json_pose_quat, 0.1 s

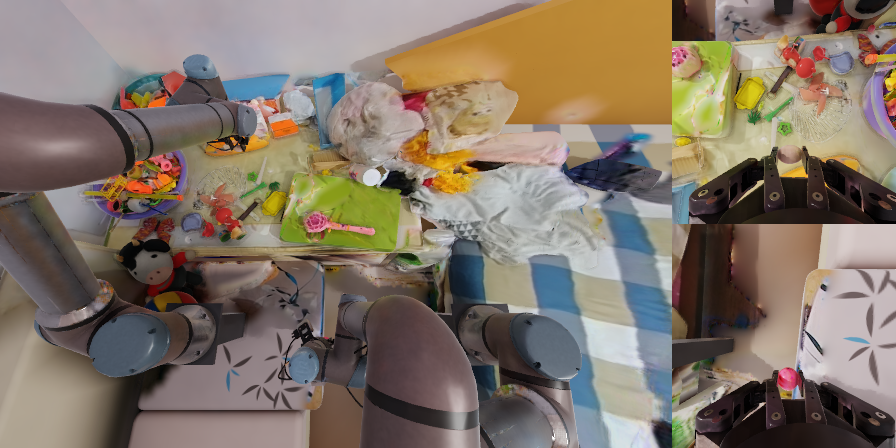R -50 42 455, 6 -13 -99, -8 99 -13, 33. L 641 374 659, -6 5 -100, 9 99 4, 39. Camera 73 2 1429, 32 0 -95, 0 -100 0
{"right": {"position": [-0.050, 0.042, 0.455], "rotation": [0.025, -0.044, 0.997, -0.066], "gripper": 0.033}, "left": {"position": [0.641, 0.374, 0.659], "rotation": [0.032, -0.046, -0.998, -0.024], "gripper": 0.039}}

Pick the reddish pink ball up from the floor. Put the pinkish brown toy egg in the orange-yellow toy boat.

{"right": {"position": [0.049, 0.107, 0.483], "rotation": [0.009, -0.044, 0.999, -0.019], "gripper": 0.008}, "left": {"position": [0.736, 0.433, 0.661], "rotation": [0.012, 0.048, -0.999, -0.010], "gripper": 0.008}}
